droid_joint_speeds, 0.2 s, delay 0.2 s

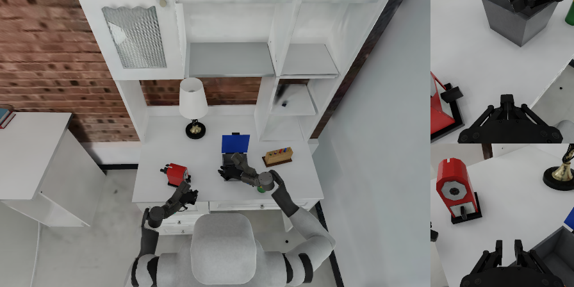R joints 30 42 -40 -105 44 34 19, 486 -27 117, 49 76 -43, 83 -56 -3, 18. L joints 18 23 1 -127 -5 38 -38, 389 100 64, 63 -62 -47, -71 -71 -2, 0. Camera -96 25 1195, 57 -2 -82, -2 -100 1

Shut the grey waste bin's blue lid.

[-0.06, 0.14, 0.17, -0.03, 0.13, 0.11, -0.06, 0.75, -0.44, 0.02, 0.19, 0.09, 0.04, 0.24, -0.05, 1.00]
